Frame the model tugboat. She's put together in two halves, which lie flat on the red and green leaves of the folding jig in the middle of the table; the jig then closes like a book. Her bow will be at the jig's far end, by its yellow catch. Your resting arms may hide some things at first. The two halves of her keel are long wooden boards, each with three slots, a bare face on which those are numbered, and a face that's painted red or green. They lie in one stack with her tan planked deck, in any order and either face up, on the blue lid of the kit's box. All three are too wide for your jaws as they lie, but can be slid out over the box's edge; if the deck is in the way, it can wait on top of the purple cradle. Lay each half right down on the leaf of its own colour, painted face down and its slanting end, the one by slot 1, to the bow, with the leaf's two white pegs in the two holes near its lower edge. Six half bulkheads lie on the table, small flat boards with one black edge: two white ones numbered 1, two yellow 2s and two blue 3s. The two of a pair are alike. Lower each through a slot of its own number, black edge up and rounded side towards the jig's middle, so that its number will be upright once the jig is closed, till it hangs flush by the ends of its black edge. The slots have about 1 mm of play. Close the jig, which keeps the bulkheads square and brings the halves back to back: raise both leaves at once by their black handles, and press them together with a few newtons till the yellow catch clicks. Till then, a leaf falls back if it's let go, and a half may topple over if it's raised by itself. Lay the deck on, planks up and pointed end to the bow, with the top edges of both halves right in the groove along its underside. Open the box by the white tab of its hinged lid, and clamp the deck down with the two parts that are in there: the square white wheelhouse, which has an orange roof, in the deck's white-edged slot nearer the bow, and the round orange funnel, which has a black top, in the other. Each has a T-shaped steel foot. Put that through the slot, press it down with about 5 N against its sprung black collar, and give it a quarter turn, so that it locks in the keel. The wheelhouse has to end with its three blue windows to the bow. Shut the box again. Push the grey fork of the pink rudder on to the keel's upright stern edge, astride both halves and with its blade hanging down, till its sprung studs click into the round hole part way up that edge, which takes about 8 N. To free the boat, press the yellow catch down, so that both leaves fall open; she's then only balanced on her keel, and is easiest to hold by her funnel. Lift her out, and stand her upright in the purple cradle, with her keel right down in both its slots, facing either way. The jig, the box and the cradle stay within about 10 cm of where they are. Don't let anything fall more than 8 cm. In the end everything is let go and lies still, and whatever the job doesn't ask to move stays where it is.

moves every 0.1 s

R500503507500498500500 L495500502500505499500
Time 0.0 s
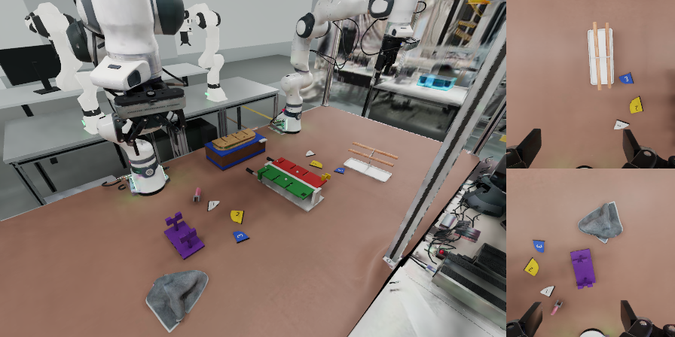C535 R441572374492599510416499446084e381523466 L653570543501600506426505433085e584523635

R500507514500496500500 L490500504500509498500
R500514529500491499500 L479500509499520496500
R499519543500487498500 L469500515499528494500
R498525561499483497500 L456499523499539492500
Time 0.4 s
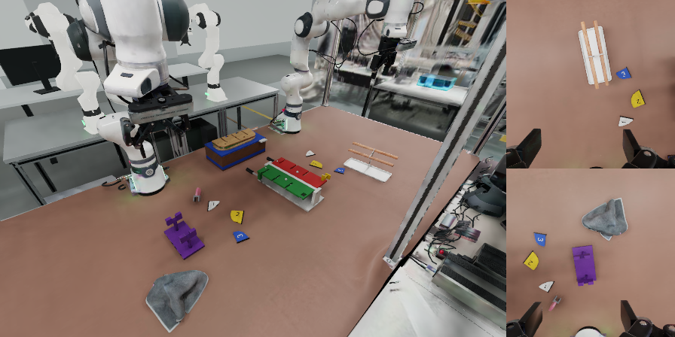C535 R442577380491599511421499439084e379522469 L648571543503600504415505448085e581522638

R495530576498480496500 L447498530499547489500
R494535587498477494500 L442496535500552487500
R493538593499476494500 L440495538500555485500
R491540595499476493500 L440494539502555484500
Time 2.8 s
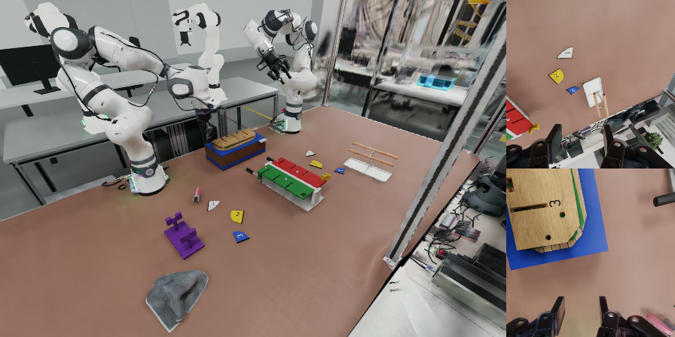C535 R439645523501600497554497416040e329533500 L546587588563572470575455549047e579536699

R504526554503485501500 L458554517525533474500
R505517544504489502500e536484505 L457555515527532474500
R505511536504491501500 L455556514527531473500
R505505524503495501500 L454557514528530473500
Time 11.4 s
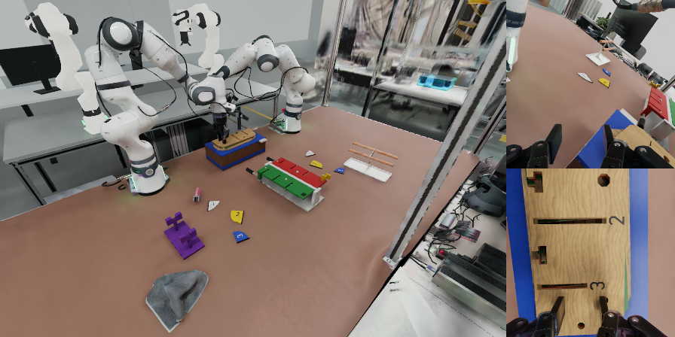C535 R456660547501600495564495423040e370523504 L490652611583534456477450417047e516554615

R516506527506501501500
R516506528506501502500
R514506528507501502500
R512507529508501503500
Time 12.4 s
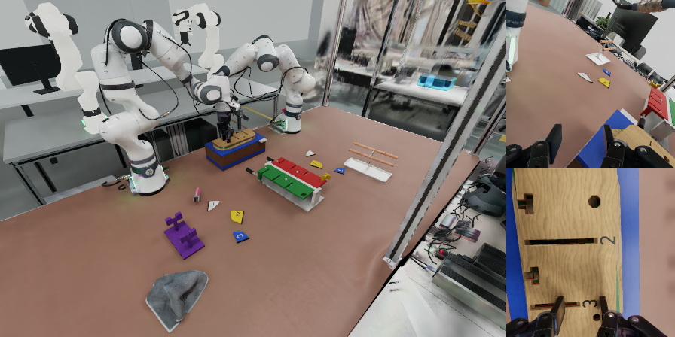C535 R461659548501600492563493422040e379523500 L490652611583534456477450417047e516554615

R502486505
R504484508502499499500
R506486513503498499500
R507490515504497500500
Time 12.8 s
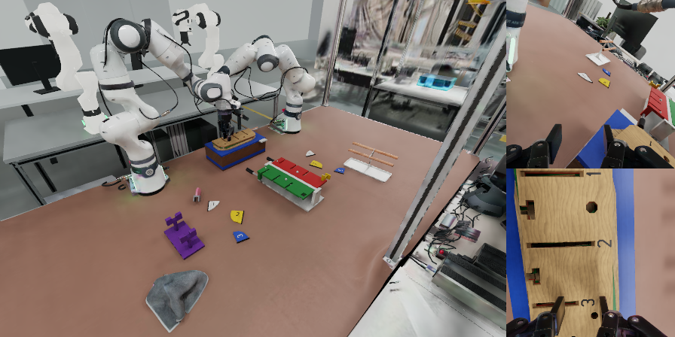C535 R462657549502600492563493423040e378523501 L490652611583534456477450417047e516554615

R507493516505497500500
R507496518506497501500
R508498519506497502500
R509500521507497502500
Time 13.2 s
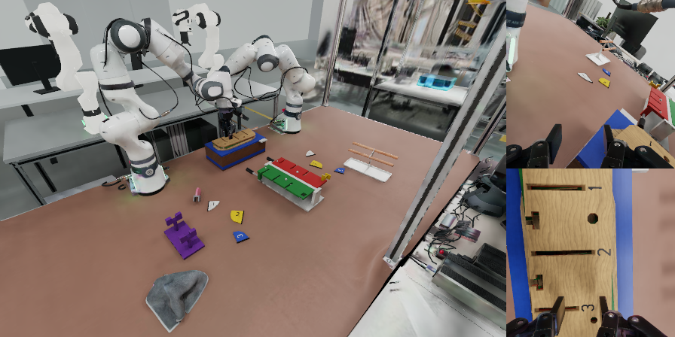C535 R464655550503600493564492424040e379523500 L490652611583534456477450417047e516554615

R509502523508497503500
R508504524509498503500
R505506523508499503500
R503508521508499503500
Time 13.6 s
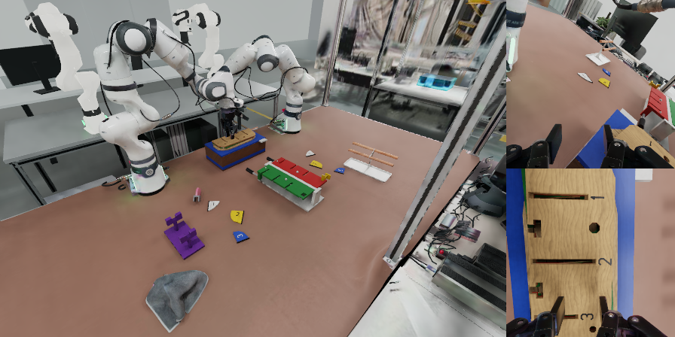C535 R466656552502600494566494425040e385523496 L490652611583534456477450417047e516554615

R502506520507500502500
R502504518507500502500
R502501516506500501500
R502500515506500500500
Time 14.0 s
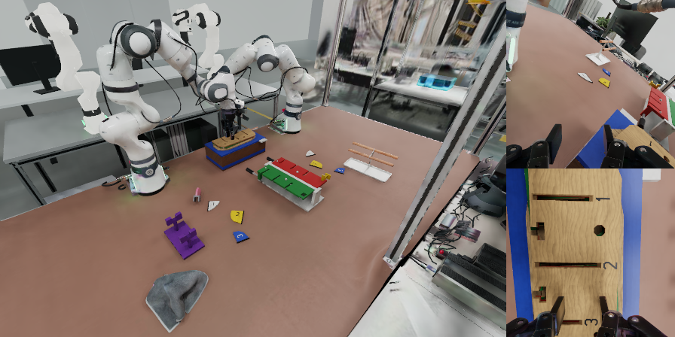C535 R466657553500600496566497425040e390524493 L490652611583534456477450417047e516554615

R502500514505500500500
R502500513505500500500
R501500512504500500500
R500500509503500501500
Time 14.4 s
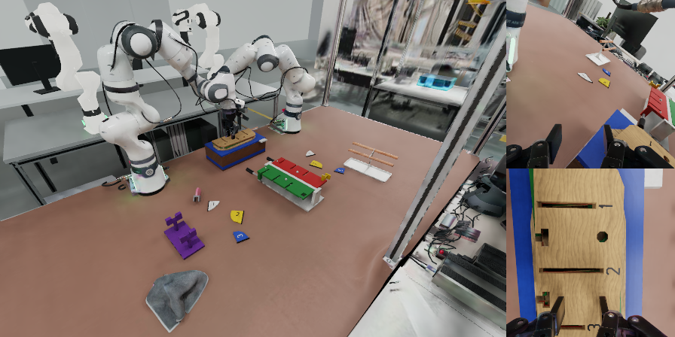C535 R467657556501600499566499425040e391524492 L490652611583534456477450417047e516554615

R499500506
R500500503
hold
hold
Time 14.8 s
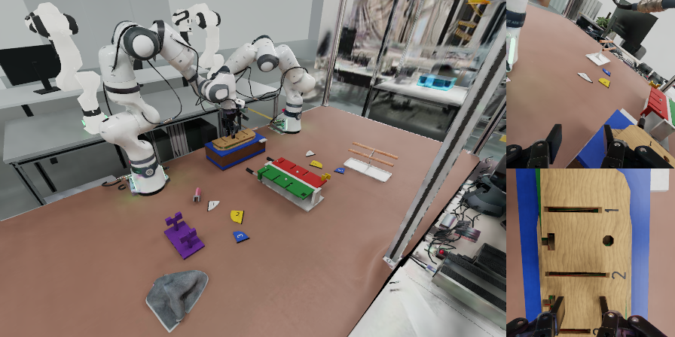C535 R467657557500600501566501425040e392524491 L490652611583534456477450417047e516554615

R500500498
R499500498
hold
R499500498
R500500498
R500500497
R500500498
R500500498
R500500498
R499500498
R499500498
R499500498
R500500498
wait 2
R500502499
R500505499
R500506499
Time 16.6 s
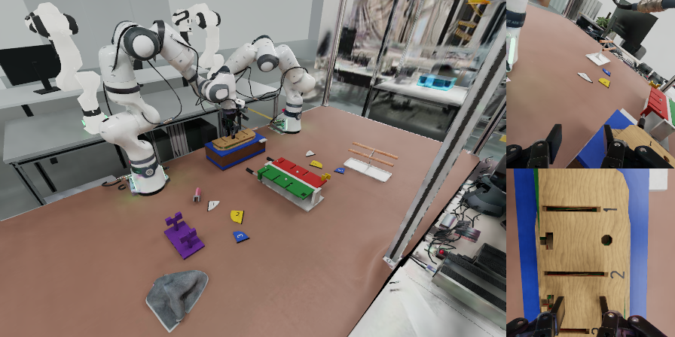C535 R467657557500600500566499425040e393524491 L490652611583534456477450417047e516554615

R499507500
R498508502
R497509503
R497511505
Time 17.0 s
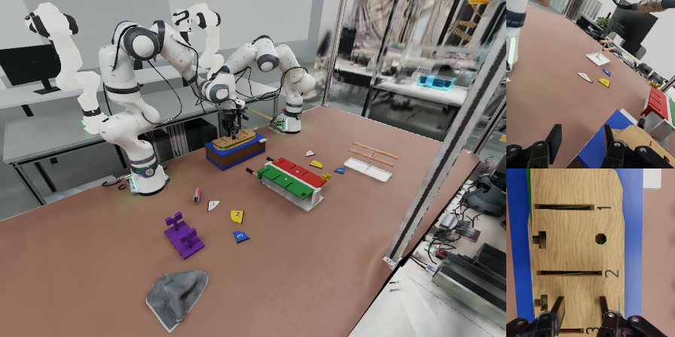C535 R468658555502600498566497425040e393524491 L490652611583534456477450417047e516554615

R496513506503500501500
R497514508503500502500
R497515509504500502500
R500513513504499502500
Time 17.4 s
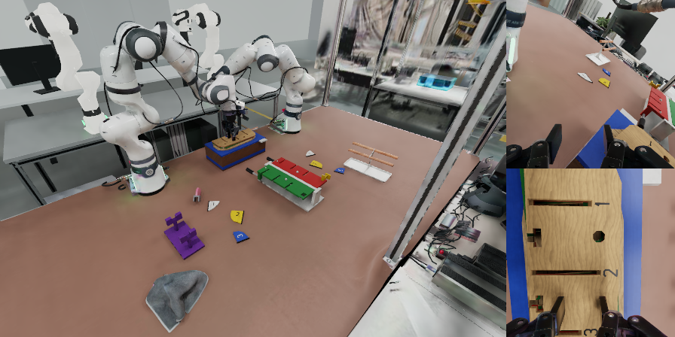C535 R468660554502600496566496425040e395525490 L490652611583534456477450417047e516554615

R503511516505499502500
R506509518505500502500
R506509519505500502500
R500500500500500500500
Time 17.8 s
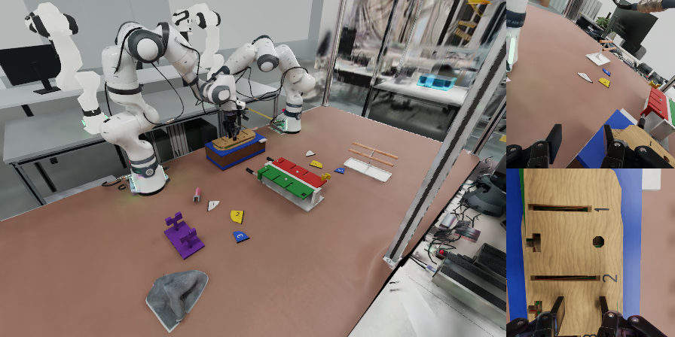C535 R469660555503600496566495425040e396525490 L490652611583534456477450417047e516554615

R500500500
hold
hold
R498500501
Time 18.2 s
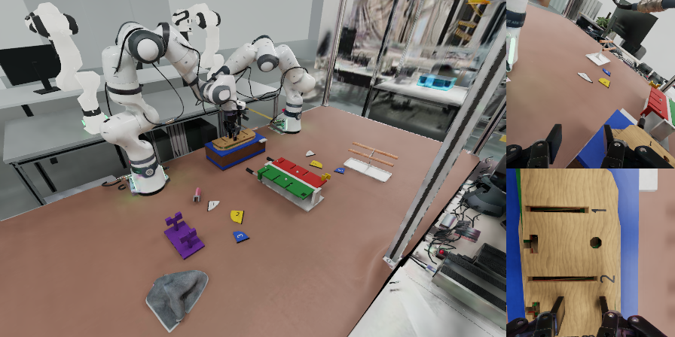C535 R470660555503600496565495425040e397525489 L490652611583534456477450417047e516554615

R498500501
R498500501
R498500501
hold
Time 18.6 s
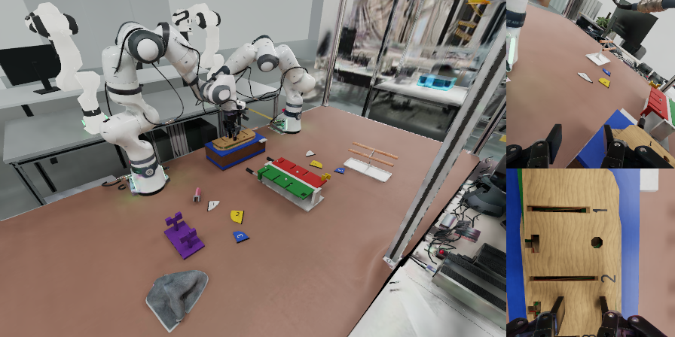C535 R469659555503600496566495425040e397525489 L490652611583534456477450417047e516554615

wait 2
R499503500
R499504500502500502500
R498506501502500502500
R499507501503500502500
R498508502503500503500
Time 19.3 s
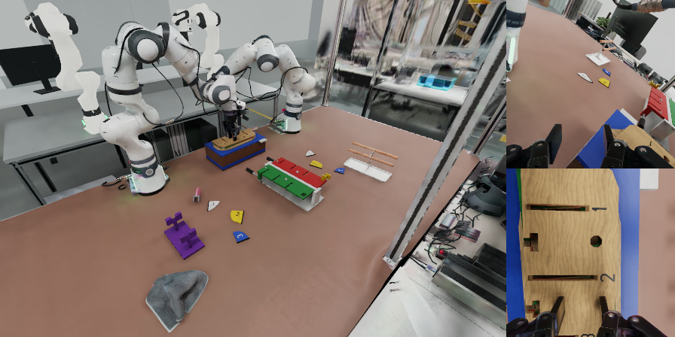C535 R469660554503600496566495425040e397525489 L490652611583534456477450417047e516554615

R499508503504500503500
R498508503504500503500
R498508503505500504500
R498507503505500504500
R499507504505500504500
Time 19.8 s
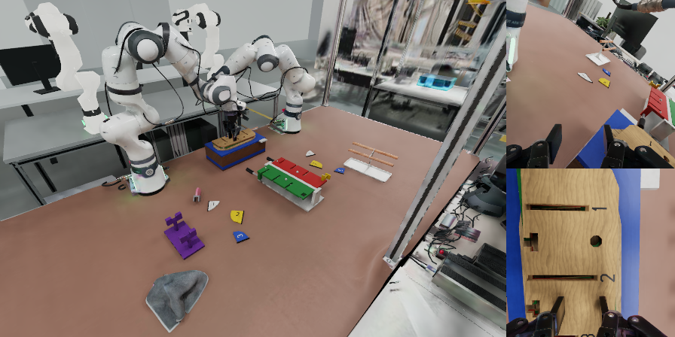C535 R469660554502600497566497425040e397525489 L490652611583534456477450417047e516554615

R500506505504500503500
R502504506503500502500
R504502508503500502500
R506500509503500502500
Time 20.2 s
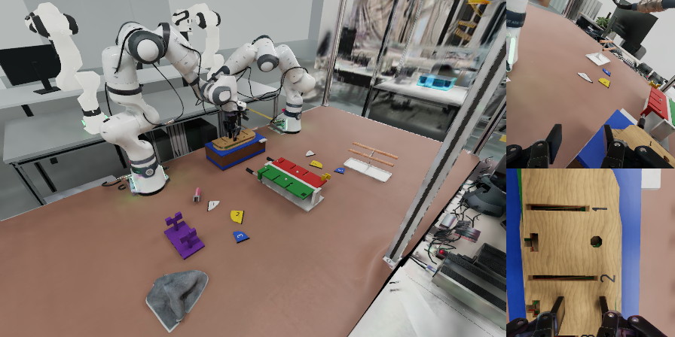C535 R469660555501600498566498425040e398526488 L490652611583534456477450417047e516554615

R508499511503500502500
R509499512503500502500
R510500512
R511501512
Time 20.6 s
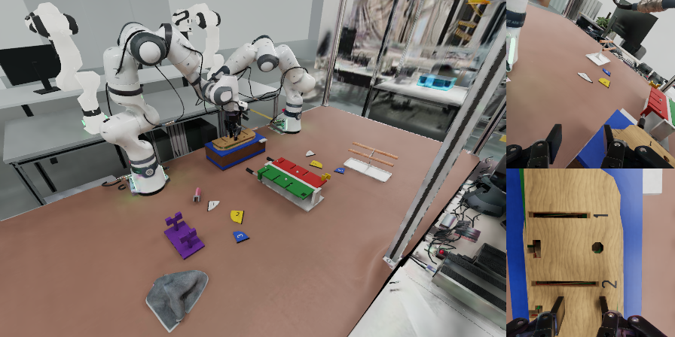C535 R470660556500600500565500424040e400526487 L490652611583534456477450417047e516554615

R511503511
R511503511
R511503511
R511502511
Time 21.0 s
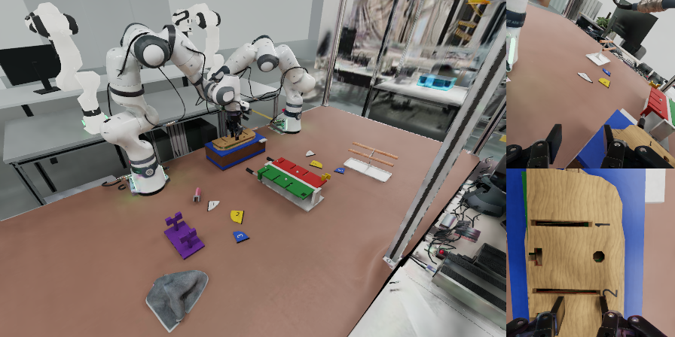C535 R472660558499600501567501425040e403528486 L490652611583534456477450417047e516554615

R510502510
R508502508
R506503506
R505502505
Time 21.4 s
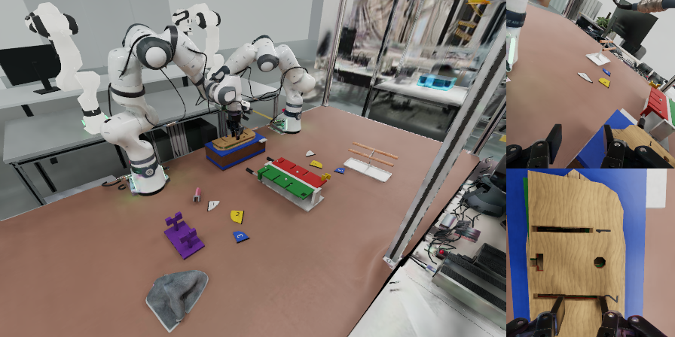C535 R473660559499600502567502426040e404528486 L490652611583534456477450417047e516554615

R505502505
R500500500500500500500
R500500500
hold
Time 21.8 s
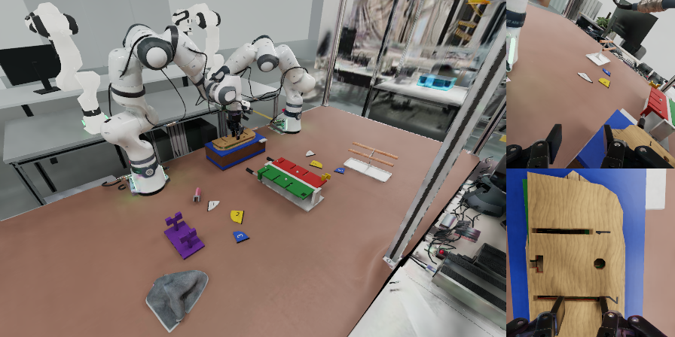C535 R474660559499600501566501425040e405529486 L490652611583534456477450417047e516554615

hold
hold
hold
hold
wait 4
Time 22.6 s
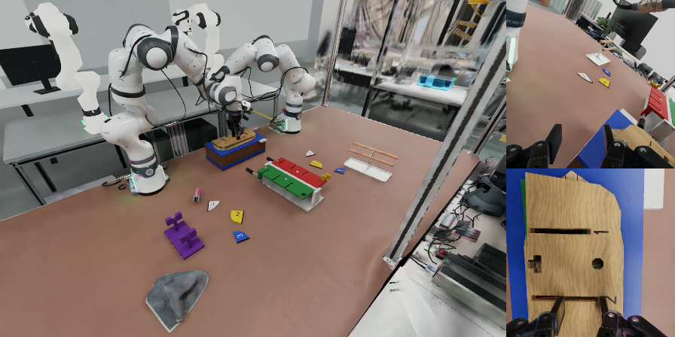C535 R474660559499600501566502425040e405529485 L490652611583534456477450417047e516554615

hold
hold
hold
R498495500
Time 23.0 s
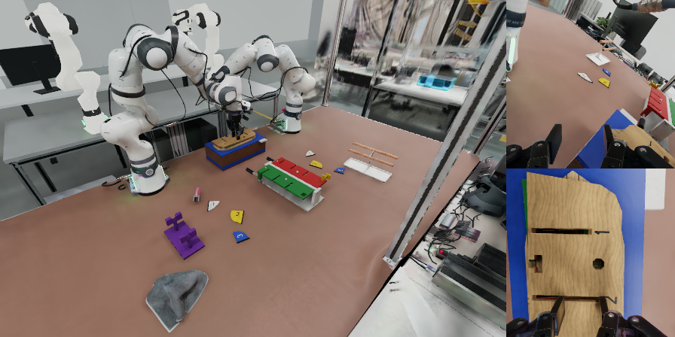C535 R474660559499600502567502426040e405529485 L490652611583534456477450417047e516554615

R499491500
R495489498498501501500
R493487495496501502500
R489488492494501504500
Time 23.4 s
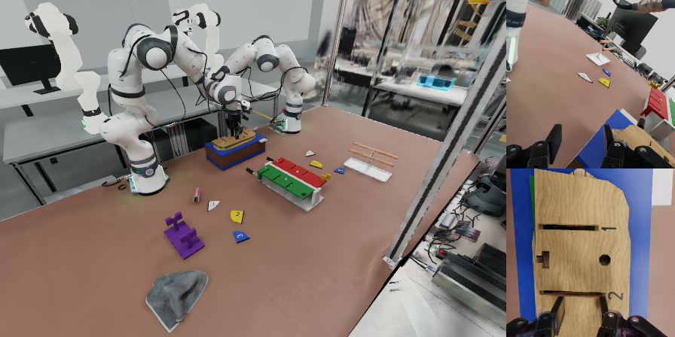C535 R471659560495600502567504426040e405528485 L490652611583534456477450417047e516554615

R488488490492502504500
R488488488491502504500
R488488488491502504500
R487488489491502504500
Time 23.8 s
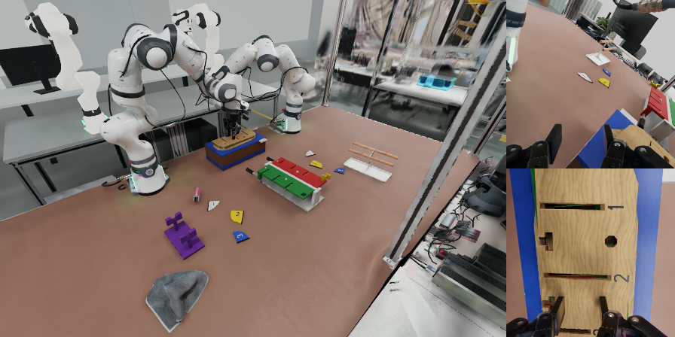C535 R466658557488599496566505425040e404528485 L490652611583534456477450417047e516554615

R486488490491502504500
R486488491491503504500
R486489492490503504500
R486489492490503504480
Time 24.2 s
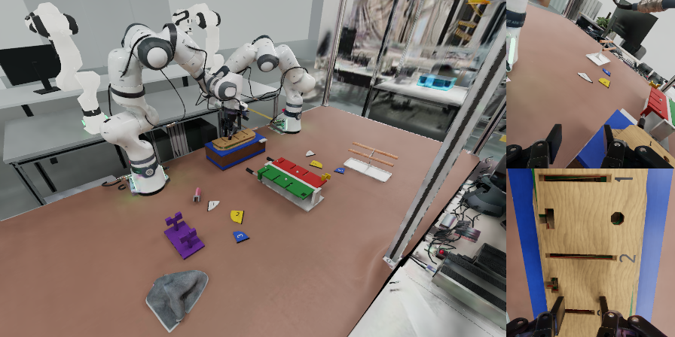C535 R461658554481597489566504425039e404528486 L490652611583534456477450417047e516554615

R486489493490504504480
R486490494491504504481
R487491494492504505500
R491495495493504503500
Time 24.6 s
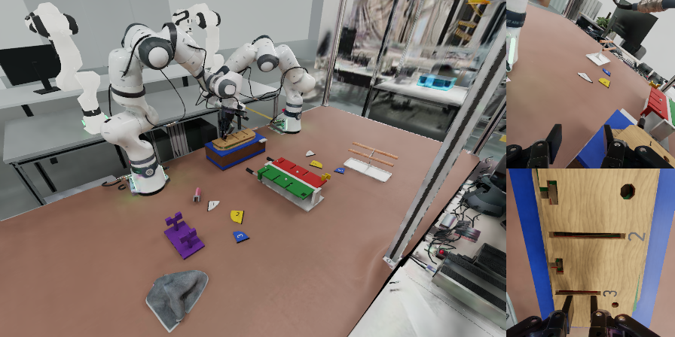C535 R455656552475595481566503425020e404528487 L490652611583534456477450417047e516554615

R495498497495504502500
R499501500496504501500
R501503501497504500500
R502503502498504500500
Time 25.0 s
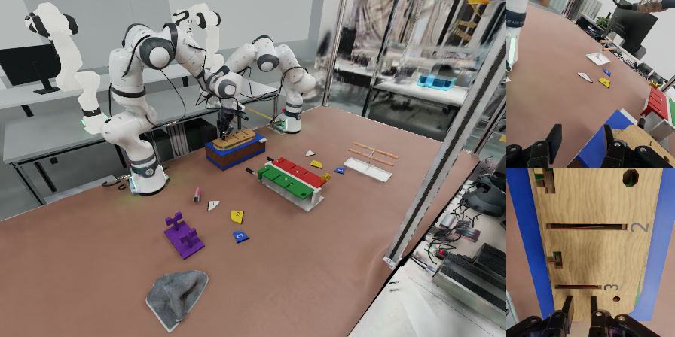C535 R454657551473594479565502424020e405529487 L490652611583534456477450417047e516554615

R504501502498503499500
R504500502498503499500
R505499502498503499500
R505499502498503499500
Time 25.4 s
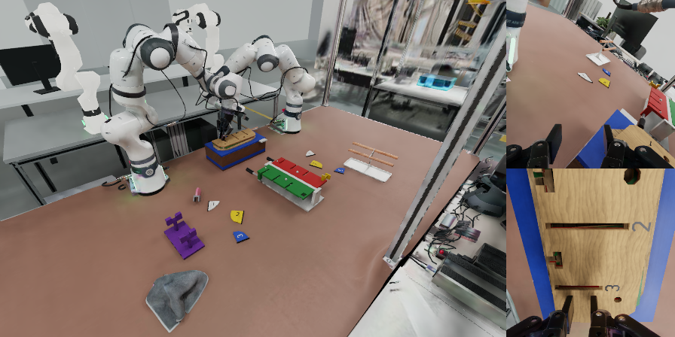C535 R454657551472594479565502424020e405529487 L490652611583534456477450417047e516554615

R505499502498502499500
R504499502
R503499502
R503500500
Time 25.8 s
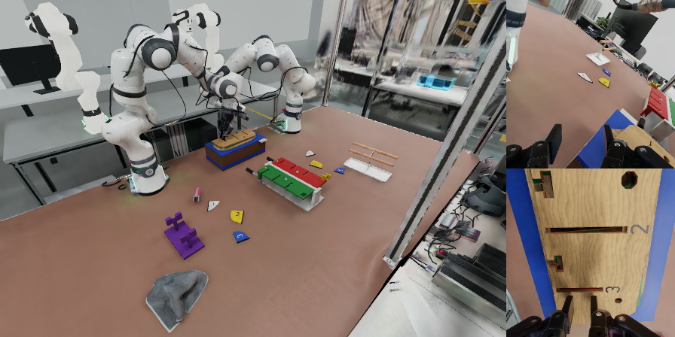C535 R454657552472594479563501422020e406529488 L490652611583534456477450417047e516554615

R503500499
R502501498
R501501498
hold
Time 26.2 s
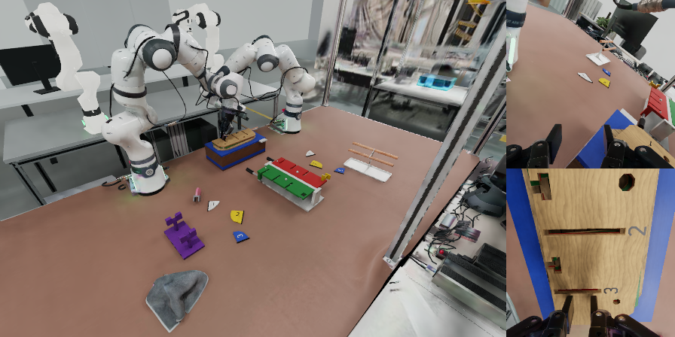C535 R455657552473594478563501423020e406530488 L490652611583534456477450417047e516554615

hold
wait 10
R500509500
R500510500
R499511500
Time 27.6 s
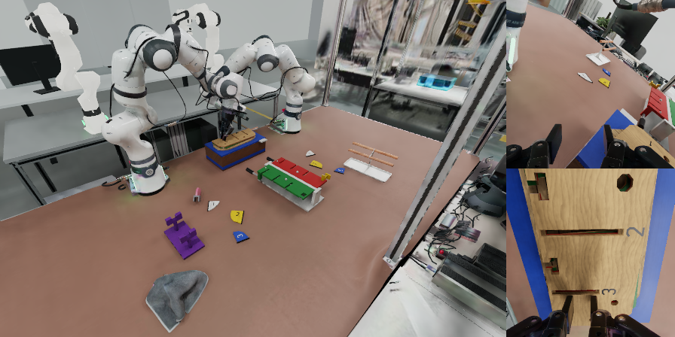C535 R455658551473594478564500423020e407530488 L490652611583534456477450417047e516554615

R498512501
R499511502
R499511502
R499510503
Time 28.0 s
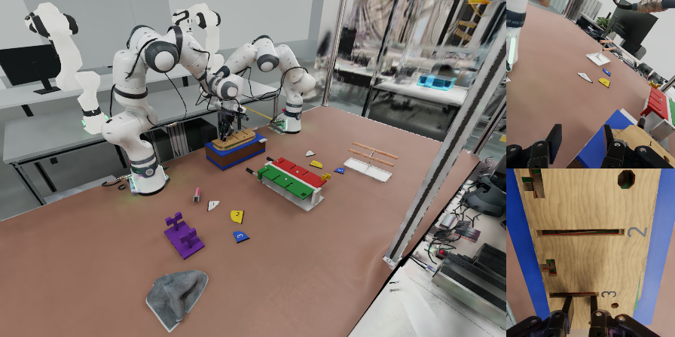C535 R455659551472593477564500423020e409531487 L490652611583534456477450417047e516554615

R499509503
R499509503
R499508503
R499508503
R499507503
R500506504
R501506505
R503505507
R505504509
R508504510
R509504512
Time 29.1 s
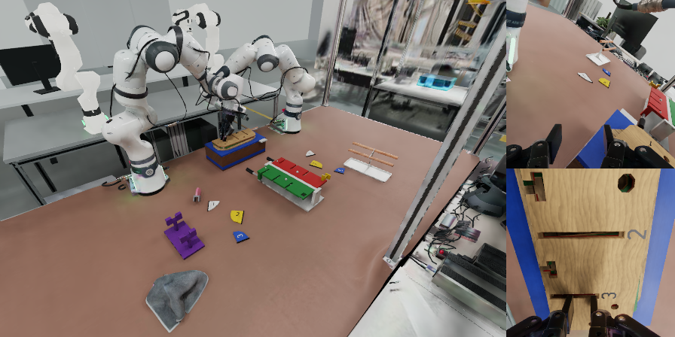C535 R456659551473594477564499423020e409531487 L490652611583534456477450417047e516554615

R510504512
R510505513
R510505513
R510506513
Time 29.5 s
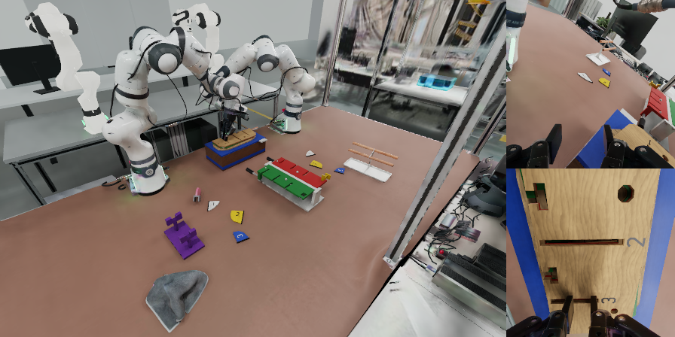C535 R457659553474594477564499423020e411532488 L490652611583534456477450417047e516554615

R510506513
R510506513
R510506512
R510506512
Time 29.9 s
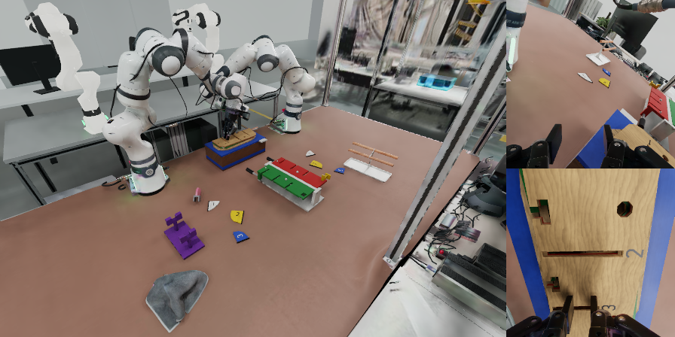C535 R460659555474594477564499423020e413533488 L490652611583534456477450417047e516554615

R508506511
R507505510
R505505509
R504505508
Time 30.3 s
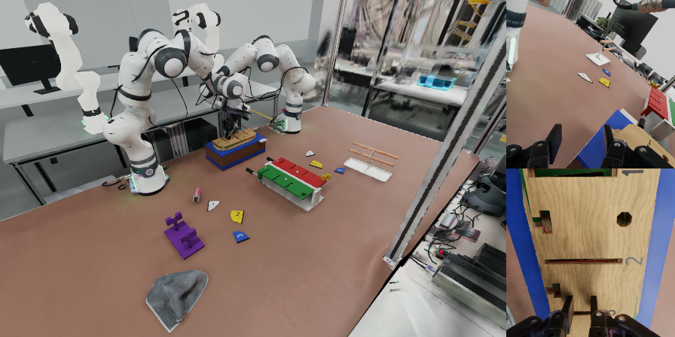C535 R461659556473594478564500423020e415535488 L490652611583534456477450417047e516554615

R503505506
R502505506
R500500500
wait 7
R500504500
R499507500
R499511501
R499514501
R499514501
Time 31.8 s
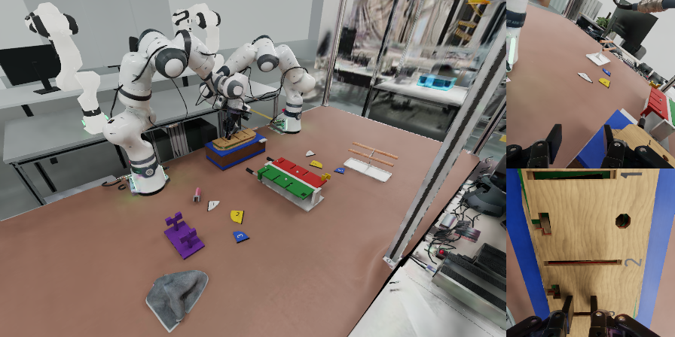C535 R461659556473594477564500423020e415535489 L490652611583534456477450417047e516554615

R499514501
R501514503
R504514505
R506514507
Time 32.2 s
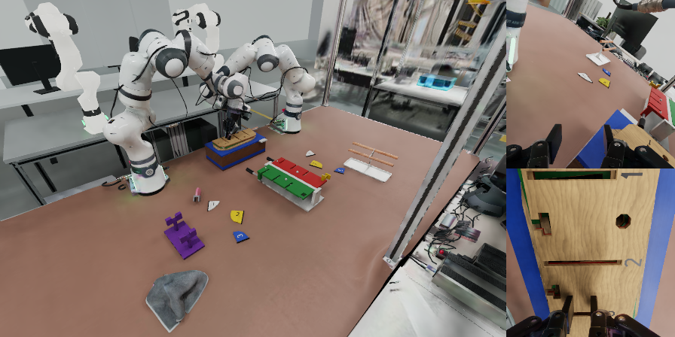C535 R462659556473594477564499423020e415535489 L490652611583534456477450417047e516554615

R509514509
R511514511
R513514513
R513514514
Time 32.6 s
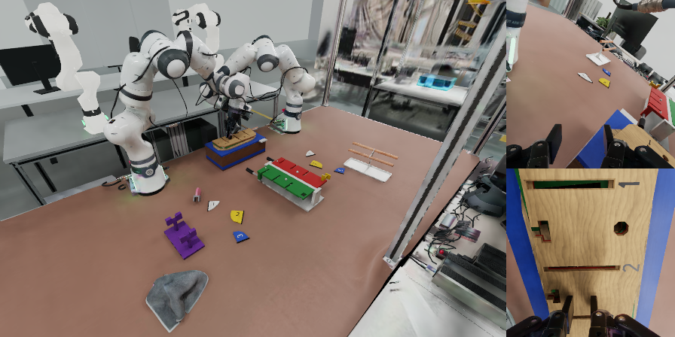C535 R463659557473593477564499423020e417536490 L490652611583534456477450417047e516554615

R513514515
R500500500500500500500
hold
R497499498
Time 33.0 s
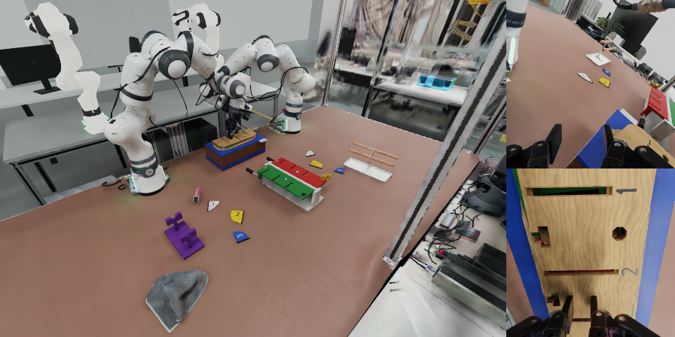C535 R464659558473593477563499423020e417536490 L490652611583534456477450417047e516554615

R497499498
R497493498
R497487498
R491483493500500500520
R486479488500500500520
R476480480500500500519
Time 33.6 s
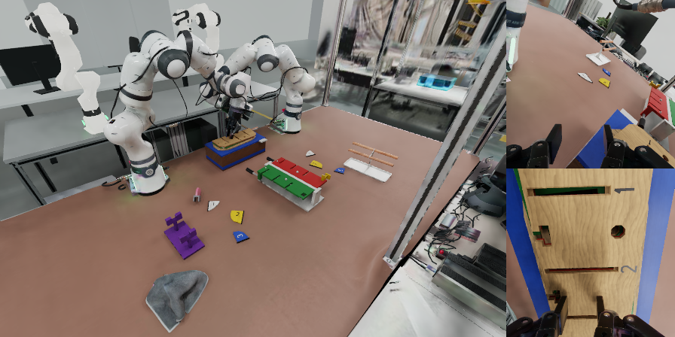C535 R464657558472593478562501422036e415535490 L490652611583534456477450417047e516554615

R468483472499499500507
R461488465
R460492462498498498500
R460494461498498497500
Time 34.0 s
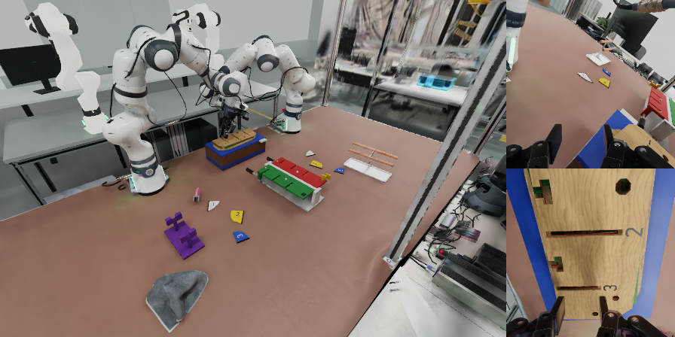C535 R455654552468593480562504421040e405529490 L490652611583534456477450417047e516554615

R462496460498498496500
R465497460498498495500
R467498460497498494500
R476502465496498494500
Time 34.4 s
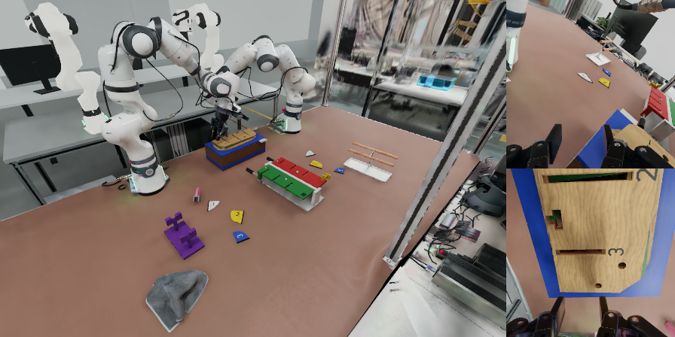C535 R445654545467592481562506422040e389524494 L490652611583534456477450417047e516554615

R483507471496499494500
R491511479497499495500
R495515487499499497500
R497514492
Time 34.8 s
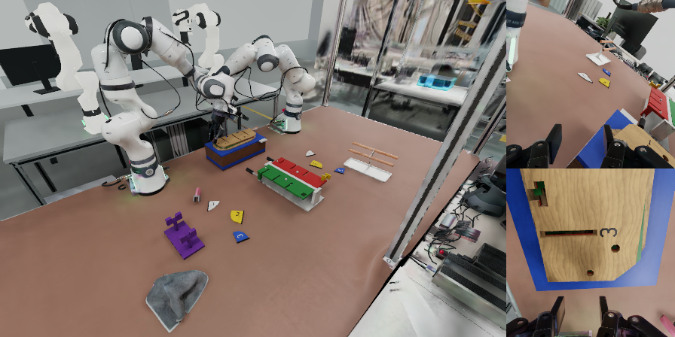C535 R442656540471593478562501422040e381523498 L490652611583534456477450417047e516554615

R498513494
R499513496
R499513497
R500513497
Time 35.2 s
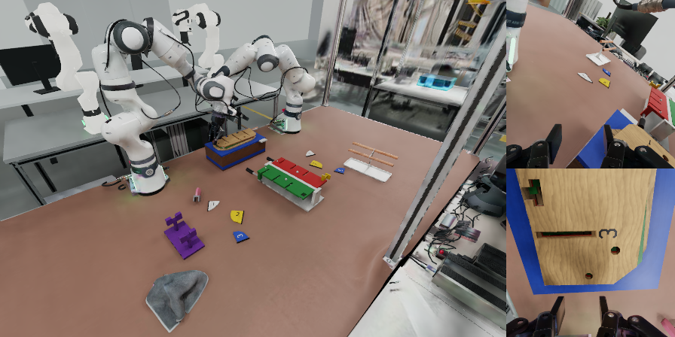C535 R442658539471593479562501422040e382523497 L490652611583534456477450417047e516554615

R500513497
R500511497
R499509498
R499507497
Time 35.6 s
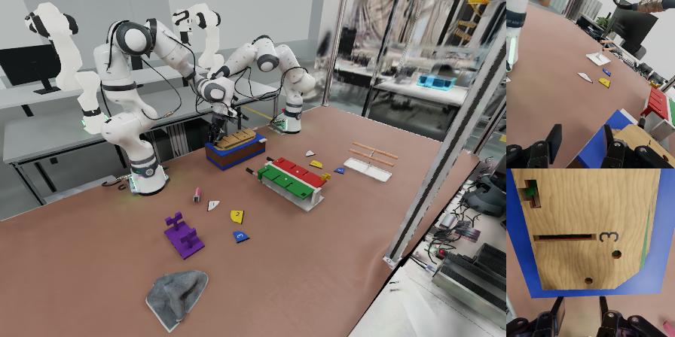C535 R442659540470593479562502422040e385523496 L490652611583534456477450417047e516554615

R499506497
R500505497
R500505497
R499505497
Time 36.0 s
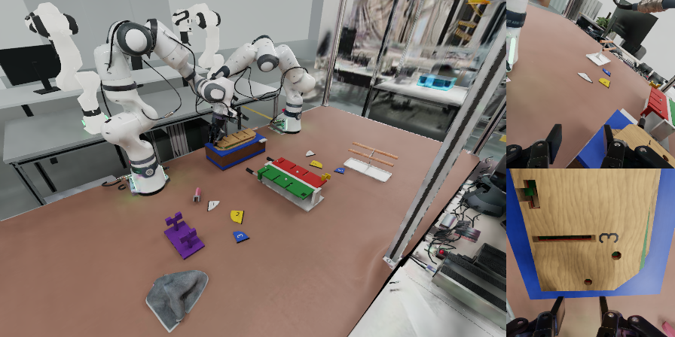C535 R442660539471593478563501422040e385523496 L490652611583534456477450417047e516554615

R499504497
R499503498
hold
hold
